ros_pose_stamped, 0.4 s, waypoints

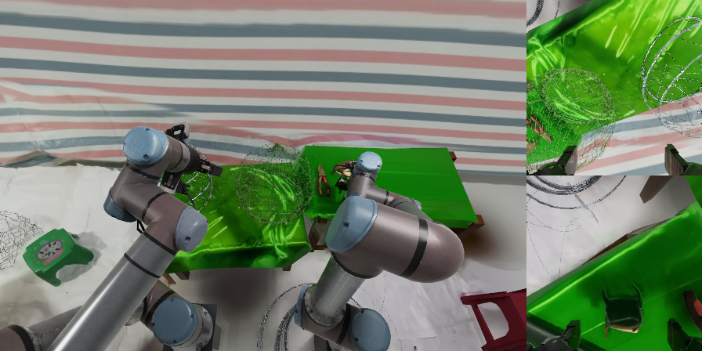R 521 -325 51, 15 -8 -98, 50 87 1, 87. L 398 222 396, 48 -17 -86, 34 94 0, 87. Camera -88 26 1076, 56 2 -83, 5 -100 1
right_pose: {position: {x: 0.5212, y: -0.3252, z: 0.0514}, orientation: {x: 0.258, y: 0.962, z: -0.018, w: 0.085}}
right_gripper: {position: 0.0869}
left_pose: {position: {x: 0.3983, y: 0.2223, z: 0.3963}, orientation: {x: 0.165, y: 0.951, z: -0.044, w: 0.258}}
left_gripper: {position: 0.0875}

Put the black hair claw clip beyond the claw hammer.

right_pose: {position: {x: 0.5248, y: -0.3246, z: 0.0210}, orientation: {x: 0.233, y: 0.969, z: -0.018, w: 0.086}}
left_pose: {position: {x: 0.3982, y: 0.2223, z: 0.3962}, orientation: {x: 0.165, y: 0.951, z: -0.044, w: 0.258}}
left_gripper: {position: 0.0876}
